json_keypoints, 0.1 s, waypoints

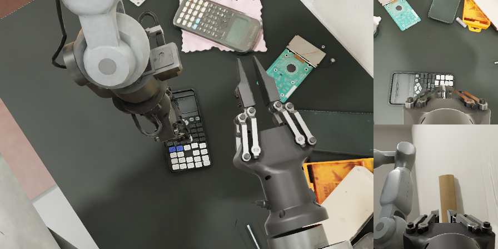R 365 -40 393, 34 93 16, 94 -33 -10, 19. L 323 21 72, 26 -27 -93, -40 -91 15, 7. Camera 143 -227 949, 21 29 -94, 81 -58 0
{"right": {"points": [324.7, -151.1, 374.6, 346.9, -33.3, 395.3, 384.0, -46.3, 391.5]}, "left": {"points": [292.2, 53.7, 183.2, 317.7, 9.0, 73.9, 328.5, 33.7, 69.7]}}

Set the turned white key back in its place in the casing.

{"right": {"points": [324.2, -150.2, 374.4, 346.5, -32.5, 394.9, 383.5, -45.4, 391.1]}, "left": {"points": [289.0, 49.2, 168.1, 316.0, 7.7, 58.2, 324.8, 27.7, 55.1]}}
